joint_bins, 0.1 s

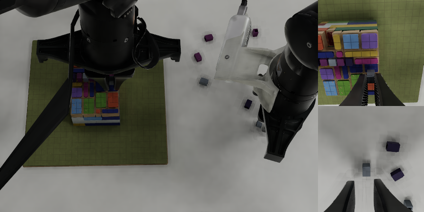R joints 28 103 -47 -4 37 -39, 245 -177 34, -1 0 -100, 94 -33 -1, 17. L joints -43 118 -84 2 61 -44, 289 37 75, -2 1 -100, 0 -100 -1, 6. Camera -22 14 680, 41 -6 -91, -4 -100 4

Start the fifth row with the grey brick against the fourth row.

127 130 129 128 125 128 41 128 129 127 128 128 128 5
